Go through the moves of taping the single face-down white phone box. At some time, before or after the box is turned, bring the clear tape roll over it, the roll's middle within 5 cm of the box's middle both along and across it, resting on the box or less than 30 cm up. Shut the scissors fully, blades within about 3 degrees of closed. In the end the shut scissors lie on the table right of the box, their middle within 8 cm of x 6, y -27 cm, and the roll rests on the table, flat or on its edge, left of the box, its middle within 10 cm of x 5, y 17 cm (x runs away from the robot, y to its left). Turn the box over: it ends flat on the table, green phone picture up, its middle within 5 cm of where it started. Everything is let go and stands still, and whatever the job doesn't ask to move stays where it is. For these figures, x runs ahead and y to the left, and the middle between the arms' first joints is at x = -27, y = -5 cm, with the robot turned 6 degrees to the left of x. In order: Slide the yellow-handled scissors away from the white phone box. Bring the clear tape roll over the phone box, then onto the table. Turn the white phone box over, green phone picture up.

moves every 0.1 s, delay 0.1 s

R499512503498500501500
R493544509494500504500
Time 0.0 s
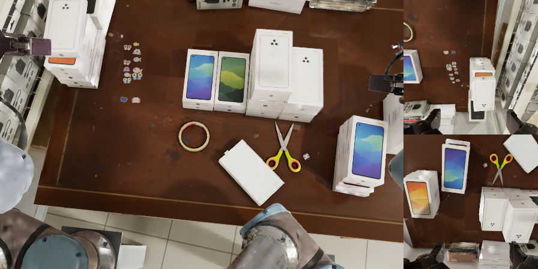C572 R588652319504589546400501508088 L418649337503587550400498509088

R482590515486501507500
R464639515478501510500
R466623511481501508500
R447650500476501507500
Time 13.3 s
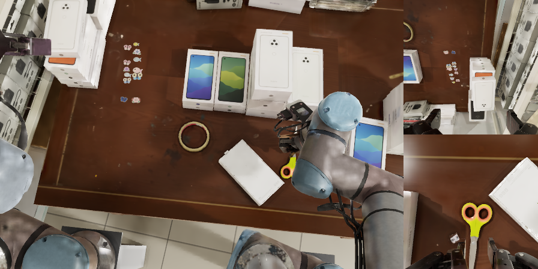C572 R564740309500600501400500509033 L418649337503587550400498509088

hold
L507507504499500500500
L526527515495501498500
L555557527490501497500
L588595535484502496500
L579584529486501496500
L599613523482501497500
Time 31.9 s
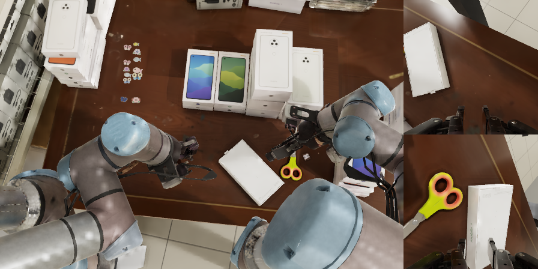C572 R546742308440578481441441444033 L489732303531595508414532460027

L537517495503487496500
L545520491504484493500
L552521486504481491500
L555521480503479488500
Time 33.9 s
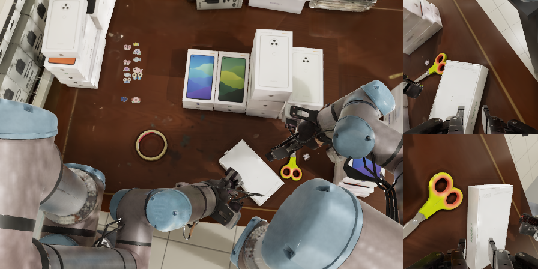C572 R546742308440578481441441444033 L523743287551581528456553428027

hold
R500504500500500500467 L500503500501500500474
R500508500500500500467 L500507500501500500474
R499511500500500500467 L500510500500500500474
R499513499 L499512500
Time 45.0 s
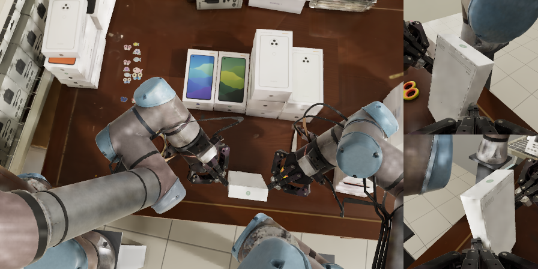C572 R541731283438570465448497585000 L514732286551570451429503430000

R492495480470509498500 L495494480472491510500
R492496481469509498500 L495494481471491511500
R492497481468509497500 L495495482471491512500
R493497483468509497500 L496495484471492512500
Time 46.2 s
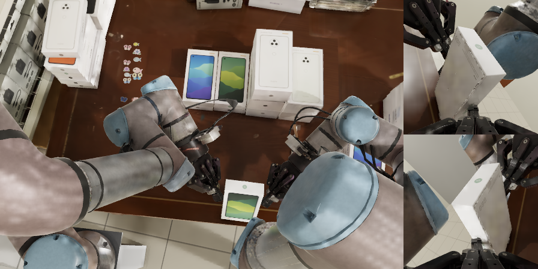C572 R538731274435540436467562571000 L511731277547539421451438439000

R500504511495501500500 L504502512496499501500
R500503512 L503502512
R500503512 L503502512
R500502510 L503501510
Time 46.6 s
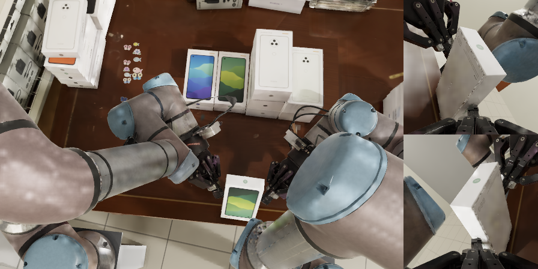C572 R538732276434536434468566568000 L511732279548536420453433442000

R500502510 L503501509
R500502509 L503501508
R500502509 L503501507
R500501508 L502501507
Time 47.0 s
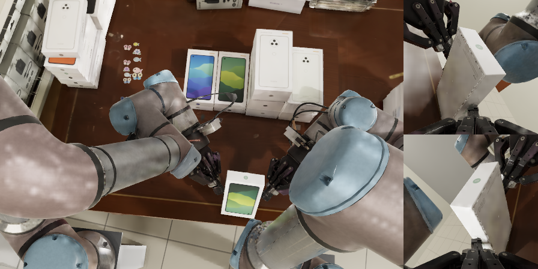C572 R538733278434536434468566568000 L512733281548536420453434442000

R499501508 L502501507
R499501507 L502501506
R499501506 L502501505
R499501506 L502500505
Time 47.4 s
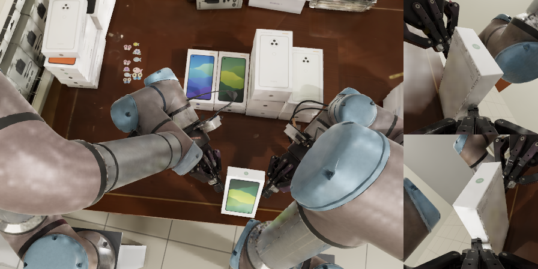C572 R538733280434536434468566568000 L512733283548536420453434442000

R499501505 L502500504
R499501505 L502500504
R499501505 L502500504
R499500505 L502500504
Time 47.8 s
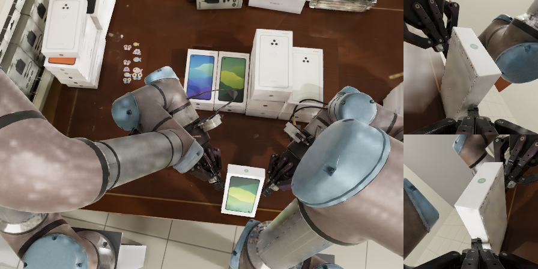C572 R539733281434536434468566568000 L512734284548536420453434442000

R499500505 L502500504
R499500505 L502500504
R499500505 L502500504
R499500505 L502500504
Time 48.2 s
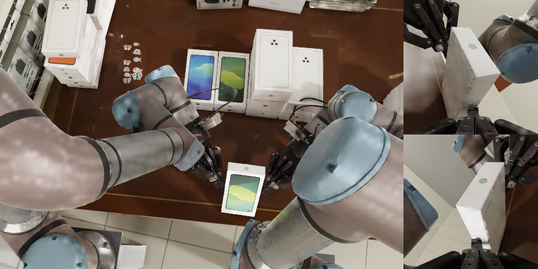C572 R539734282434536434468566568000 L512734285548536420453434442000

R499501505 L502500504
R499500504 L501500503
R498500503 L501500502
R498500502
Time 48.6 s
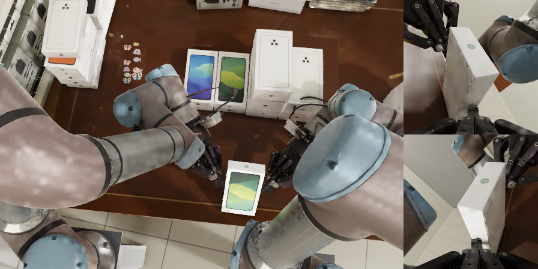C572 R539734283434536434468566568000 L512734286548536420453434442000

R498500501
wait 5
R499501506508500500500 L502501506507500498500
R500504512516500499500 L503504512515501496500
R500504512516500499500 L503503512515501496500
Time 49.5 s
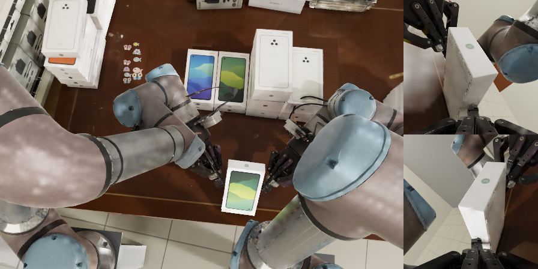C572 R539734283435537434468565569000 L512735286548537420453435441000

R501505516521499499500 L503505515520501495500
R502507518523499499500 L504506517523501494500
R501506516520499499500 L504505515520501495500
R501507518522499499500 L504507517522502495500
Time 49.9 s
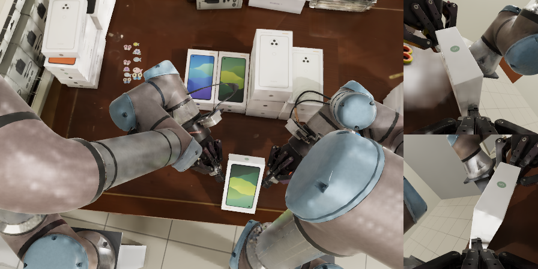C572 R539736287435548441468554578000 L513736290549548427450446432000

R502509519524499499500 L504508518524502494500
R501508516521499499500 L504507515521502495500
R502509517523498499500 L504508516522502494500
R502510518524498498500 L505509517524502494500
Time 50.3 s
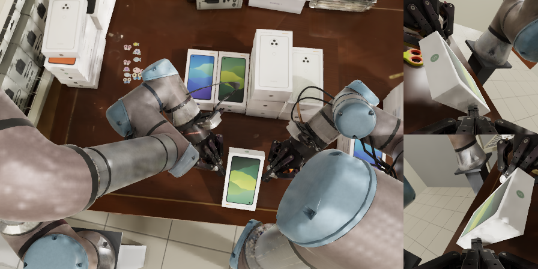C572 R540738291436559450467538586000 L513738294549559436447462424000

R502509516521498499500 L505508515521502495500
R503510517523498498500 L505509516523502495500
R503511517524498498500 L505510517524502495500
R502509515522498499500 L505508514521502495500
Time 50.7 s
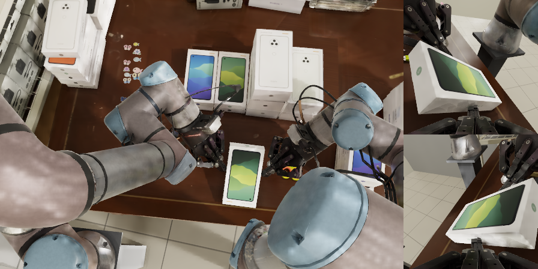C572 R541740295438568461466522591000 L514741298551568447445478419000

R502510515522498498500 L505509514521502495500
R502510514522498498500 L505509514521502495500
R502510514521498498500 L505509513521502495500
R502509513521498498500 L505508512521502496500
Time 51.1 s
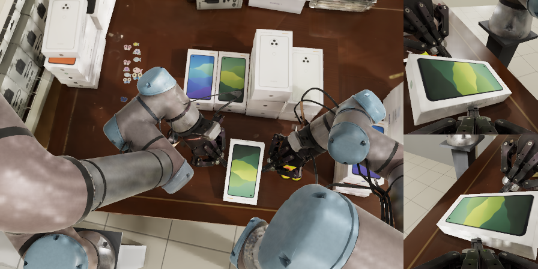C572 R541743298439575473465505593000 L515744302552575459443495418000

R502509512521498498500 L504508511520502496500
R502508511520498498500 L504507510519502496500
R501507510518498499500 L504506509517502496500
R501507509516498499500 L504506508516502497500
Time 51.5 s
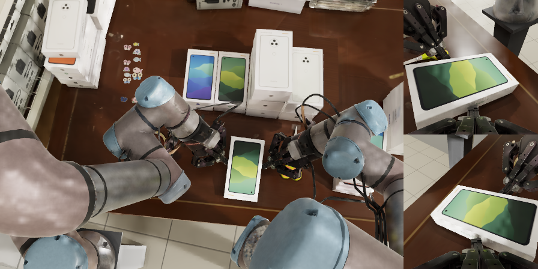C572 R542746302441580487463488592000 L515746305554580473442512420000

R501506508515498499500 L503506507516502497500
R501506507515498499500 L503506506515502497500
R501506506514499499500 L503505506514502497500
R500505506513499499500 L503505505513502498500
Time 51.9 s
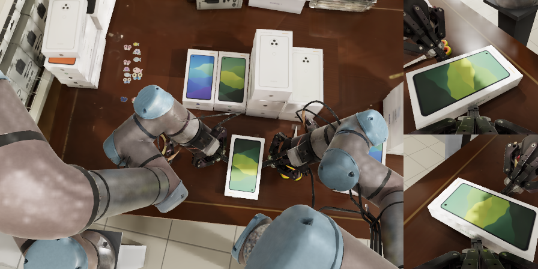C572 R543747303442581495461478590000 L516747307555581481441522422000

R500504504510499499500 L502503504510502498500
R500503504509499499500 L502503503509501498500
R500503503509499499500 L502503502509501498500
R500503503510499499500 L502503502509501498500
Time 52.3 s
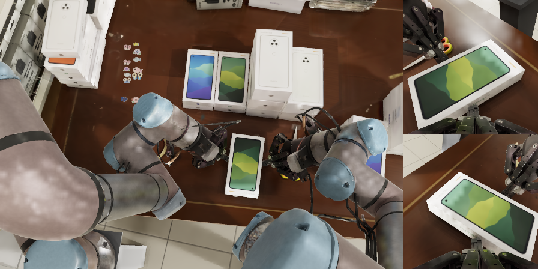C572 R543748305443582502460470587000 L516749308556582488440530425000

R500503503510499499500 L502503502509501499500
R500503503510499499500 L502503502509501499500
R500503503509499499500 L502502502509501499500
R500503503509499499500 L502502502509502499500
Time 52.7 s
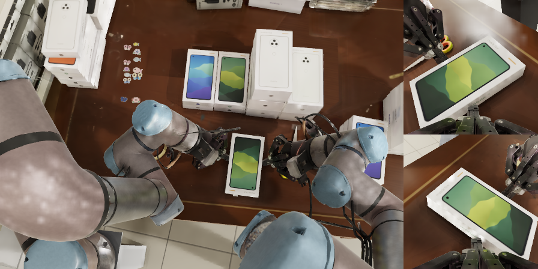C572 R543749305443582508459464584000 L516750309557582494440536428000

R499502502507499499500 L502502502507501499500
R500502502508499499500 L502502501508502498500
R500502502509499499500 L502502501509501498500
R500502502510499499500 L502502501510502498500
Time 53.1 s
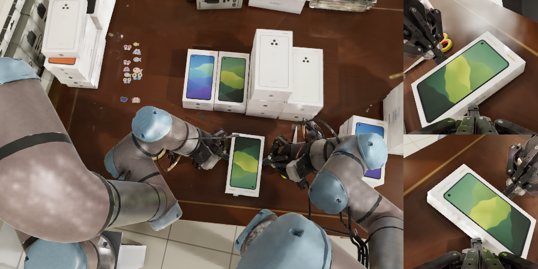C572 R543750306444582513458458581000 L517750309557582499440541432000

R500503502511499499500 L502502501511501498500
R500503503511499498500 L502502501511502498500
R500503502511499498500 L502502501511501498500
R500502502508499499500 L502502501508501499500
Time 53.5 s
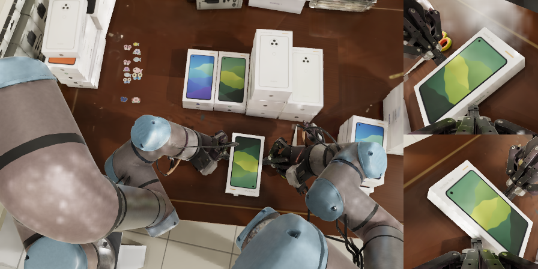C572 R544751306445581520457452577000 L517751310558581506440548436000

R499501501505499499500 L501501500506501499500
R499500501503500500500 L501500500503501500500
hold
R499501500 L501500499
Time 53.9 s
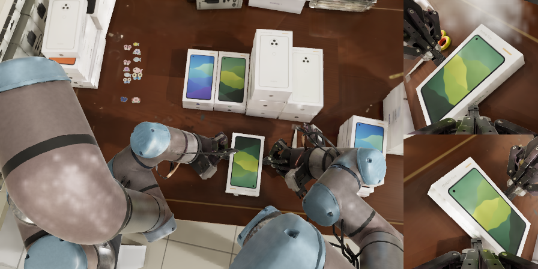C572 R544751307445580524456449574000 L517751310559580510439551439000

R500501500 L500501499
R501502500 L499502499
R502503499 L498502500
R506499499 L494498500
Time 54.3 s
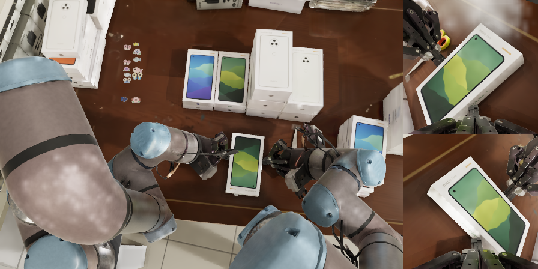C572 R544751307445580524456448574000 L517752310558581510439551440000

R509494498 L490494501
R514478497 L485478501
R518462496 L482463500
R521445493 L479446499
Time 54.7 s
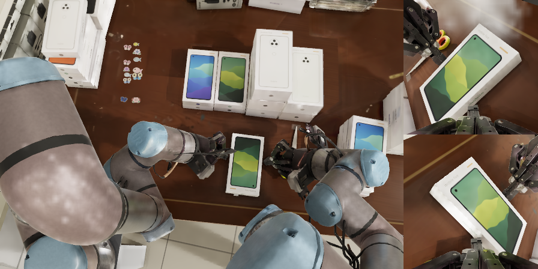C572 R546749306445580524457448574000 L515749311559580510439552440000

R522433491 L476434497
R521427488 L475428495
R520424486 L475425492
R514441489 L480443493
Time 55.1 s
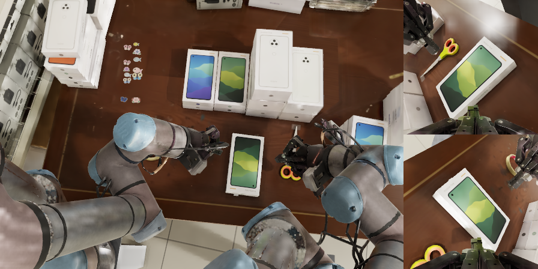C572 R551736305445580524457448574000 L510735310559580510439552440000

R509459492 L486460495
R505476495 L492478497
R503488497 L496489498
R502494498 L498495499
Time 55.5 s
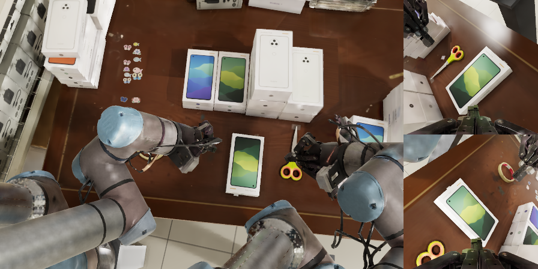C572 R554724303445580524457448574000 L506724309559580510439552440000

R501497499 L499497499
hold
hold
R500502501
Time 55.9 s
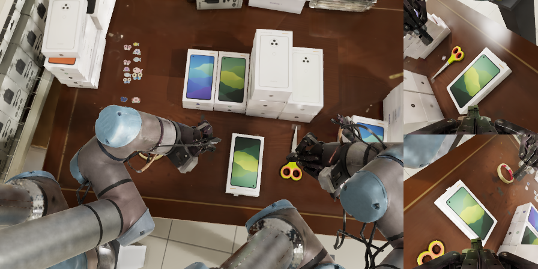C572 R554723302445580524456448573000 L506723308559580510439552440000

R500502501
R500502501
R499502500
R499502500
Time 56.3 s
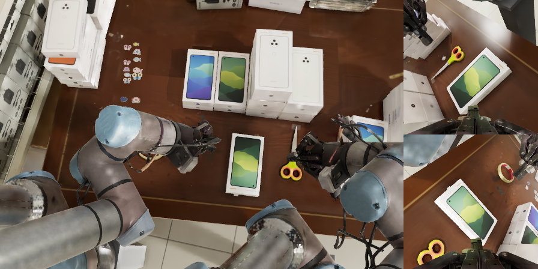C572 R554723303445580524456448573000 L506723308559580510439551440000

hold
hold
hold
hold
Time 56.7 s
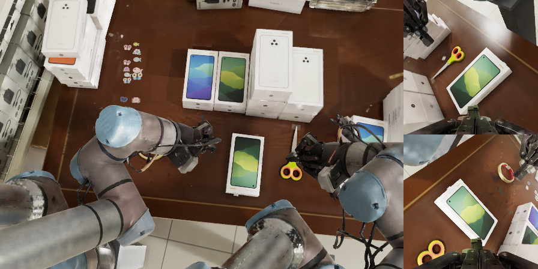C572 R554723303445580524456448573000 L506723308559580510439552440000

hold
hold
hold
hold
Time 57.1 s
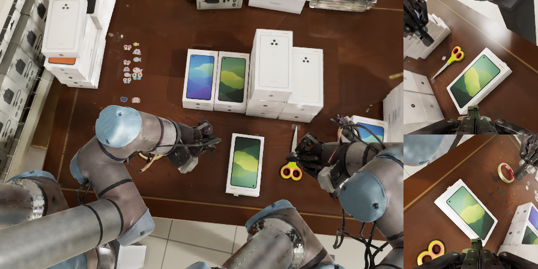C572 R554723302445580524457448574000 L506723308559580510439552440000

hold
hold
hold
hold
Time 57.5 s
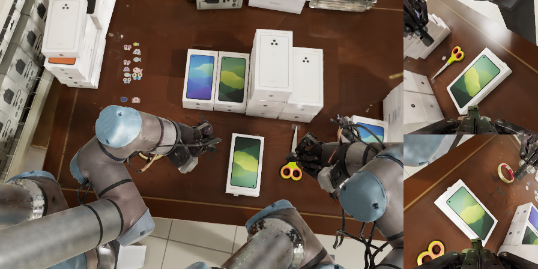C572 R554723302445580524457448574000 L506723308559580510439552440000

hold
hold
hold
hold
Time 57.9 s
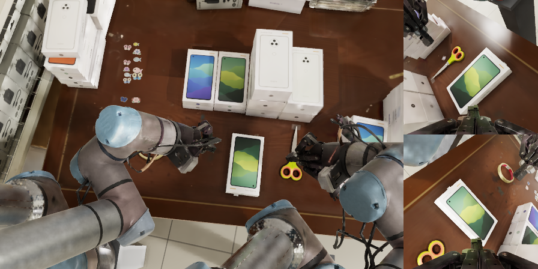C572 R554723302445580524457448573000 L506723308559580510439552440000

done
